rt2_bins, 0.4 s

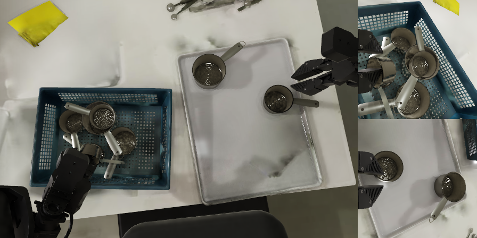R 372 -293 97, 8 44 -89, 96 -27 -4, 19. L 258 257 72, 55 6 -83, -47 -80 -37, 28. Camera 163 -6 862, 20 1 -98, -12 -99 -4

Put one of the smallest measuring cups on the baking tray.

0 127 129 126 128 129 128 208 132 129 124 128 128 128 255
